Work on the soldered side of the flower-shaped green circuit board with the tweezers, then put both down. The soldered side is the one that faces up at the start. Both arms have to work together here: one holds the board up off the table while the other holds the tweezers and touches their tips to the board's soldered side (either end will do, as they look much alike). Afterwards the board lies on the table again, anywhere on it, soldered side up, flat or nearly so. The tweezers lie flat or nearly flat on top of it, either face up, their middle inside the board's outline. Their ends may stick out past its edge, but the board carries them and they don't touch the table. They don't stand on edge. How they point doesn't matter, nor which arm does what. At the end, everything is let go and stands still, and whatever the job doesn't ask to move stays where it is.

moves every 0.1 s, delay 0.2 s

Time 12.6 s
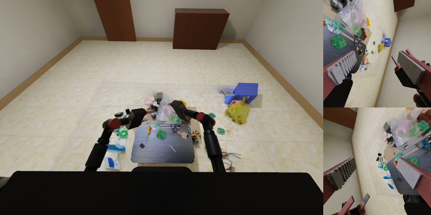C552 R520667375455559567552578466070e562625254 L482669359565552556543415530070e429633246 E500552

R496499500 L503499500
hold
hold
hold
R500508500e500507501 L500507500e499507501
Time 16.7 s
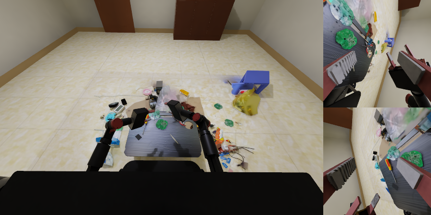C552 R514667375453557568546581463070e560624254 L485669360567550556538413532070e431632246 E500552

R500519500e500518501 L500518500e500518501
R500519500e500518501 L500519500e500518501
R500518500e500518501 L500519500e500518501
R500518500e500518501 L500518500e500519501
R500518500e500518501 L500518500e500519501
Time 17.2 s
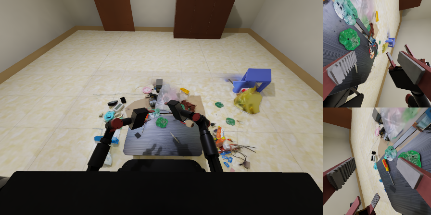C552 R514667375453557568546581463070e560624254 L485669360567550556538413532070e431632246 E500552

R500518500e500518501 L500518500e500518501
R500518501e500518501 L500518500e500518501
R500518500e500518501 L500518500e500518501
R501518500e500518500 L500518500e500518501
R501518500e499518500 L500518501e500518501
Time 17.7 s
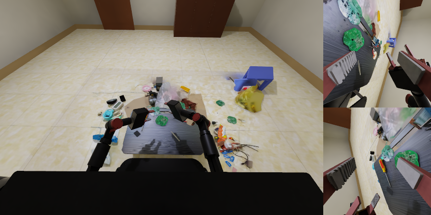C552 R514667375453557568546581463070e560624254 L485669360567550556538413532070e431633246 E500552

R500519500e500519500 L500518500e500519501
R500519500e500519500 L500518500e500519500
R500518500e500518500 L500518500e500518501
R500518500e500518500 L500518500e500518501
R500518500e500518500 L500518500e501518501
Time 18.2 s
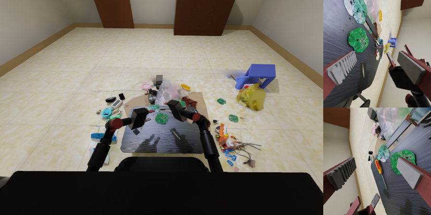C552 R514667375453557568546581463070e560624254 L485669360567550556538413532070e431633246 E500552

R500518500e500518500 L500518500e500518501
R500518500e500518500 L500518500e500518501
R500518500e500518500 L500518500e500518501
R500512500e500512500 L500512500e500512501
R500507500e500506500 L500506500e500506501
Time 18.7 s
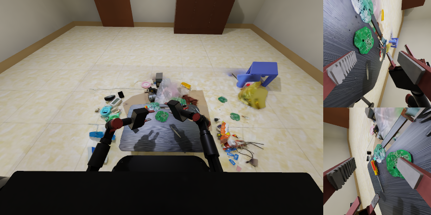C552 R514667375453557568546581463070e560623254 L485669360567550556538413532070e431632246 E500552

R500503500e500504500 L500503500e500504501
R500503500e499505500 L500503500e501505501
R500503500e499505500 L500503500e501506501
R500504500e500504500 L500504500e500504501
R500503500e500503500 L500503500e500503501
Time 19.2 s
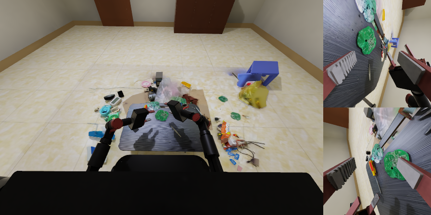C552 R514667375453557567546581463070e560624254 L485669359567550555538413532070e431633246 E500552

R500503500e499504500 L500503500e501504501
R500503500e499505500 L500503500e501505501
R500503500e499506500 L500503500e501506501
R500504500e499505500 L500504500e500505501
R500503500e499503500 L500503500e500504501
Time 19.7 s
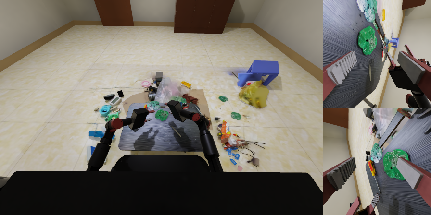C552 R514668375453557567546581463070e560624254 L485669359567550555538413532070e431633246 E500552

R500503500e499504500 L500502501e501504501
R500503500e499505500 L500503500e501505501
R500503500e499506500 L500503500e501506501
R501503500e500504500 L500502500e500504501
Re500502500 Le500502501
